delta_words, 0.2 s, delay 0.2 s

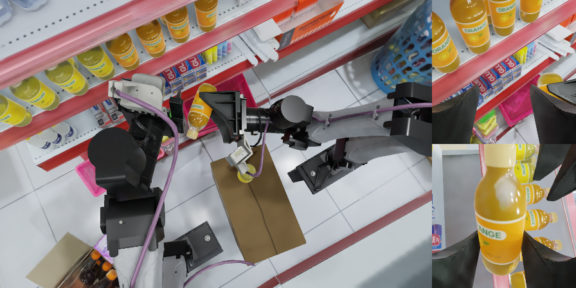R -29 557 218, -98 -18 0, 18 -98 -3, 45. L -103 474 206, 16 17 97, 98 5 -17, 58. Camera 1229, 0 98 21, 100 0 0

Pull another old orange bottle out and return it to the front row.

R right 38 up 16 away 41 tipnear 43 cw 17 tipleft 10 close 45 L left 40 down 14 away 27 tipaway 21 ccw 30 tipleft 3 close 1
